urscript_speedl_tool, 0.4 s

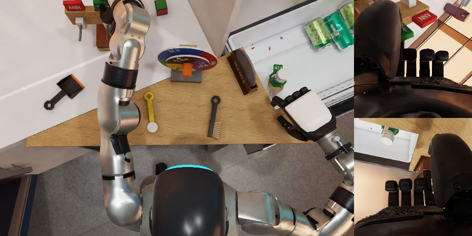R 283 800 165, -57 81 16, -48 -49 73, 35, tips -65 75 187, -70 128 192, -56 85 122, -74 95 116, -93 101 109. L -180 649 401, -41 90 17, -3 17 -99, 9, tips -24 -81 191, -25 -111 195, -29 -83 134, -49 -87 131, -70 -93 128. Camera 878, 0 98 18, 100 0 0

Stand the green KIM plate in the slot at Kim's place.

speedl(in_tool([0.000, 0.000, 0.000, 0.00, 0.00, 0.00]), a=5) # right
rq_move(162) # right
set_thumb([0.000, 0.000, 0.000]) # right
set_index([0.000, 0.000, 0.000]) # right
set_middle([0.000, 0.000, 0.000]) # right
set_ring([0.000, 0.000, 0.000]) # right
set_little([0.000, 0.000, 0.000]) # right
speedl(in_tool([-0.003, 0.001, 0.010, -0.01, 0.19, -0.04]), a=5) # left
rq_move(255) # left
set_thumb([0.000, 0.000, 0.000]) # left
set_index([0.000, 0.000, 0.000]) # left
set_middle([0.000, 0.000, 0.000]) # left
set_ring([0.000, 0.000, 0.000]) # left
set_little([0.000, 0.000, 0.000]) # left
